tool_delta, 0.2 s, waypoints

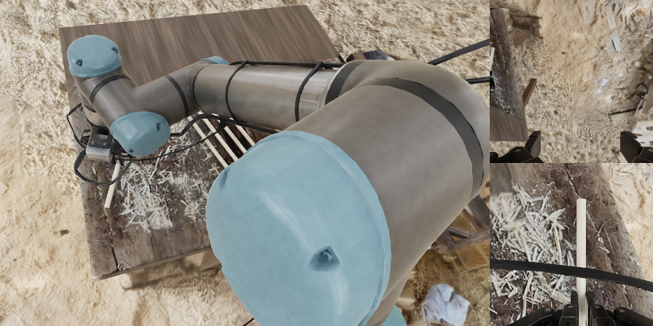R -150 717 398, 0 100 -1, -100 0 5, 11. L -437 323 148, -16 87 46, -93 2 -37, 87. Camera 763, 17 85 50, 98 -19 0

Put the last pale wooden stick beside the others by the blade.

R454442503500499469489 L500500500500500500501
